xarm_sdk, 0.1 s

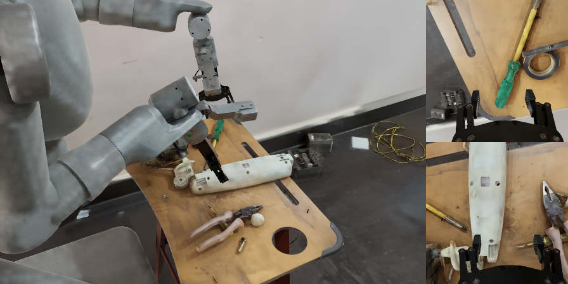R 380 -12 114, 43 8 -90, -11 -98 -14, 69. L 492 225 97, 12 -20 -97, -93 32 -18, 61. Camera 44 -714 795, 33 72 -62, 91 -42 0
right.set_servo_cartesian([379.5, -11.6, 114.2, -170.9, -24.1, -10.3])
right.set_gripper_position(850)
left.set_servo_cartesian([491.7, 225.3, 96.5, -169.3, -8.6, -110.9])
left.set_gripper_position(749)

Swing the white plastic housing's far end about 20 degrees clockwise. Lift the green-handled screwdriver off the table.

right.set_servo_cartesian([371.5, 0.0, 112.5, -170.5, -22.6, -10.9])
left.set_servo_cartesian([488.3, 224.8, 94.3, -171.3, -6.0, -115.6])
left.set_gripper_position(740)
